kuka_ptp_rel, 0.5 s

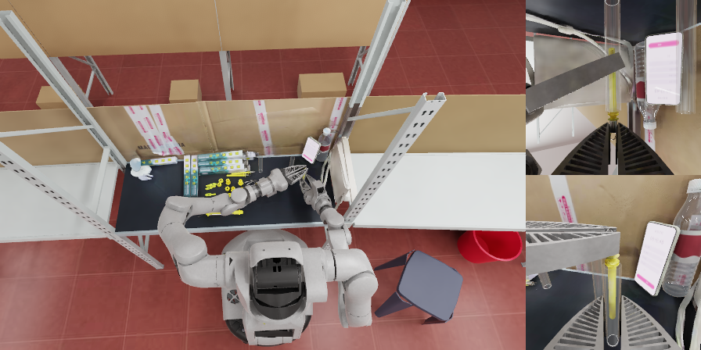R joints -101 -9 3 -126 3 -30 14, 518 -192 87, 87 23 -42, 26 -97 0, 20. L joints 12 33 115 -81 120 41 -2, 518 -184 176, 42 -91 -4, 91 42 2, 8. Camera -173 45 1453, 46 -2 -89, -5 -100 0

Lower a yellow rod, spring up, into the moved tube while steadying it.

R: GRIP(15.1)
L: PTP_REL {A1 1.41, A2 -1.14, A3 -0.28, A4 2.71, A5 -0.14, A6 1.07, A7 0.98}
L: GRIP(2.6)
